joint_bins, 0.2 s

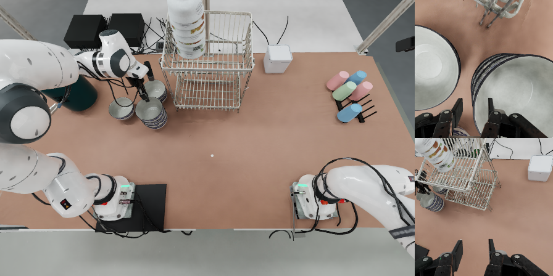R joints 0 -56 0 -113 25 82 -6, 248 -405 681, 37 41 -83, 32 -90 -30, 40. L joints -46 10 31 -126 -13 126 63, 490 375 163, -15 -6 -99, -92 -35 16, 40. Camera -55 18 936, 36 1 -93, -1 -100 -2

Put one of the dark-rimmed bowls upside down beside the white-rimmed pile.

128 128 128 128 128 128 128 228 128 128 128 128 128 129 128 0
